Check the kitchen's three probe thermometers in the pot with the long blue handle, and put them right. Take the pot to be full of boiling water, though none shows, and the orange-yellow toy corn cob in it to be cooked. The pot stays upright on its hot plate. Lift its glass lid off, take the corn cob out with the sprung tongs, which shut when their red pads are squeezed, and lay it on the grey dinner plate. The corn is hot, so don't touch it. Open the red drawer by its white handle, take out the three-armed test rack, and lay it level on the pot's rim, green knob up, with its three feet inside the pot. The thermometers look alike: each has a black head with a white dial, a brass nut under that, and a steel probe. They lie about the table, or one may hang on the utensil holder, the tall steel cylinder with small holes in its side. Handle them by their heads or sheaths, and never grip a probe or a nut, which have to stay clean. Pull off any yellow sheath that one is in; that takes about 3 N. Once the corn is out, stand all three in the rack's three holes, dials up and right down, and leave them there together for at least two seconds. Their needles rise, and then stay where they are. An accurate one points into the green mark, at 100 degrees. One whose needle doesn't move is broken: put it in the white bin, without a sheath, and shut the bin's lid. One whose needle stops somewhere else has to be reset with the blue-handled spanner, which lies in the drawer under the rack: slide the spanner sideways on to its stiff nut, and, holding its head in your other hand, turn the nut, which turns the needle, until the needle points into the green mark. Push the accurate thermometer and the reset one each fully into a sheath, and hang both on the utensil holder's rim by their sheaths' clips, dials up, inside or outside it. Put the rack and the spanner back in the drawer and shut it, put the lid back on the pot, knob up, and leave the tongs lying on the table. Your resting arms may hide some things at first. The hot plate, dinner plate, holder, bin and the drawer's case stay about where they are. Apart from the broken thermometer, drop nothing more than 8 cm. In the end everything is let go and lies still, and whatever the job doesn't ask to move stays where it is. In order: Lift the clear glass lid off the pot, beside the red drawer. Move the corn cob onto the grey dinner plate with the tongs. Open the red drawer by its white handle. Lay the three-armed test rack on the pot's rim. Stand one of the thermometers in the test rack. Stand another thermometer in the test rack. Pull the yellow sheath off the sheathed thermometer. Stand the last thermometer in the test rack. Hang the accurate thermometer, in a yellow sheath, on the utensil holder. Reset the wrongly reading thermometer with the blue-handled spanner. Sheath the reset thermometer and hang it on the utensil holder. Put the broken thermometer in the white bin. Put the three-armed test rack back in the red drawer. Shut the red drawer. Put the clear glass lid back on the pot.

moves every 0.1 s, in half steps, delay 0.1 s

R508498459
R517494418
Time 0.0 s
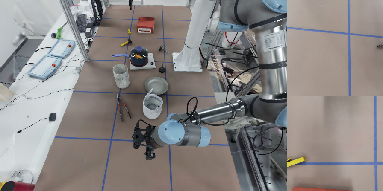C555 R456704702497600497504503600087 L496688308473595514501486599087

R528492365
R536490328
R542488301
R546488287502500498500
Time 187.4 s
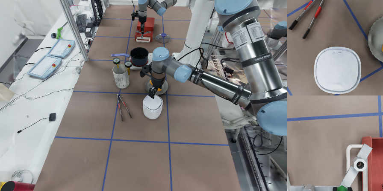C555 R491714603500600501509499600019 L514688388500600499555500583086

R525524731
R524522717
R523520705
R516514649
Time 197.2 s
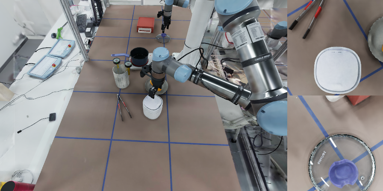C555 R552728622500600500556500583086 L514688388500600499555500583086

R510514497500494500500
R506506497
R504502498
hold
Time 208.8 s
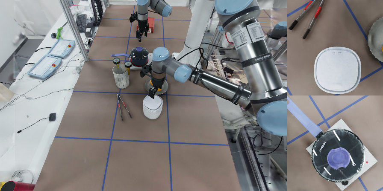C555 R492683523500600500554500584086 L514688388500600499555500583086

hold
hold
hold
hold
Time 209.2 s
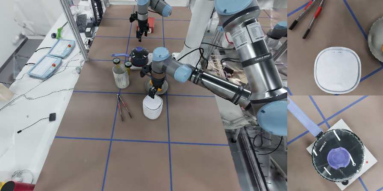C555 R492683523500600500554500584086 L514688388500600499555500583086

done
